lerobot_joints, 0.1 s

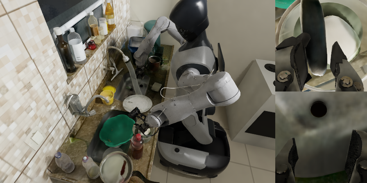R joints 35 -72 -61 -97 19 -7 42, 401 -176 125, 0 -2 -100, 90 -43 1, 58. L joints 53 43 -23 -129 3 -22 -16, 238 441 251, 38 -20 -90, -44 -90 2, 21. Camera 136 983 1129, 17 -69 -71, -97 -25 1
{"right_j1.pos": 34.9, "right_j2.pos": -71.9, "right_j3.pos": -61.2, "right_j4.pos": -96.6, "right_j5.pos": 19.1, "right_j6.pos": -7.3, "right_j7.pos": 41.7, "right_grip.pos": 48, "left_j1.pos": 53.0, "left_j2.pos": 42.7, "left_j3.pos": -23.1, "left_j4.pos": -128.9, "left_j5.pos": 2.8, "left_j6.pos": -22.0, "left_j7.pos": -15.7, "left_grip.pos": 18}

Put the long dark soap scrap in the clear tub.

{"right_j1.pos": 30.9, "right_j2.pos": -73.8, "right_j3.pos": -60.6, "right_j4.pos": -93.6, "right_j5.pos": 18.1, "right_j6.pos": -7.2, "right_j7.pos": 41.7, "right_grip.pos": 48, "left_j1.pos": 52.9, "left_j2.pos": 42.2, "left_j3.pos": -19.5, "left_j4.pos": -129.0, "left_j5.pos": 5.4, "left_j6.pos": -19.7, "left_j7.pos": -13.3, "left_grip.pos": 0}
